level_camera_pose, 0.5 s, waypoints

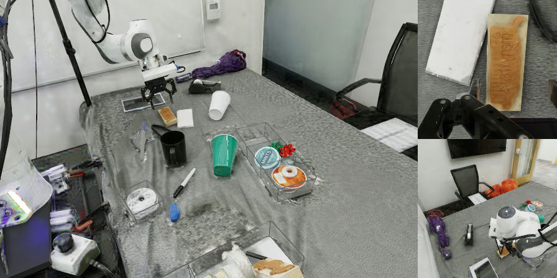R -235 569 1065, 13 98 -12, -91 7 -40, 76. Camera 628, -4 58 81, 100 6 0
R441642516513598488409507460076

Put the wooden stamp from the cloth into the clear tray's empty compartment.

R444652516516598490408511461076
